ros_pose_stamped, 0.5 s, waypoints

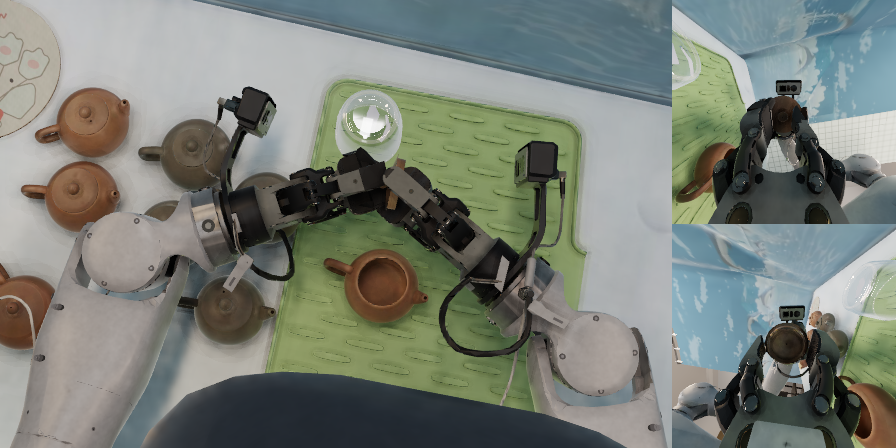R 423 17 157, 49 87 9, 17 0 -98, 61. L 424 34 159, 49 -86 9, -17 0 99, 21. Camera 179 18 1012, 22 5 -97, 22 -98 0
right_pose: {position: {x: 0.4235, y: 0.0174, z: 0.1574}, orientation: {x: -0.664, y: 0.123, z: -0.241, w: 0.697}}
right_gripper: {position: 0.0612}
left_pose: {position: {x: 0.4236, y: 0.0345, z: 0.1588}, orientation: {x: 0.663, y: 0.125, z: 0.242, w: 0.697}}
left_gripper: {position: 0.0212}

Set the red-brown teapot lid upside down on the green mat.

right_pose: {position: {x: 0.4224, y: 0.0034, z: 0.1548}, orientation: {x: -0.685, y: 0.117, z: -0.243, w: 0.676}}
right_gripper: {position: 0.0537}
left_pose: {position: {x: 0.4217, y: 0.0482, z: 0.1580}, orientation: {x: 0.672, y: 0.111, z: 0.241, w: 0.691}}
left_gripper: {position: 0.0237}
